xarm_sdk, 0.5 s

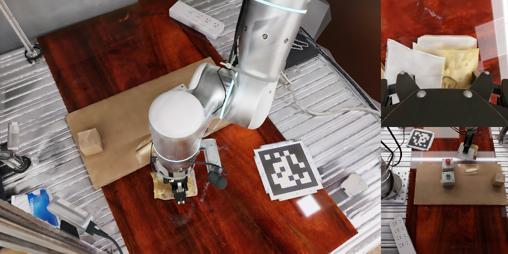R 505 273 25, 1 0 -100, 32 95 0, 76. Camera 612 510 893, -24 -40 -89, -88 47 3
arm.set_servo_cartesian([505.0, 272.8, 24.7, 179.7, 0.2, 161.3])
arm.set_gripper_position(677)

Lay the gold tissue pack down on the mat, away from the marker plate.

arm.set_servo_cartesian([503.1, 269.2, 48.5, 179.8, 0.1, 161.6])
arm.set_gripper_position(317)
